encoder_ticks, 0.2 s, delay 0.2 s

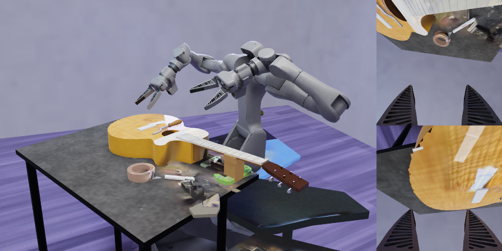R joints -105 -77 43 -139 -45 53 52, 486 -229 172, 73 23 -64, -25 97 6, 119. L joints 139 58 -108 -167 12 -21 -71, 367 270 331, 92 0 -40, -13 95 -29, 119. Camera 942 1755 796, -31 -89 -34, -94 33 0
854,1171,2535,463,1538,2646,2643,119,3628,2712,817,144,2187,1807,1237,119

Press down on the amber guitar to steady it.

906,1146,2444,507,1489,2699,2609,119,3628,2712,817,144,2187,1807,1237,119
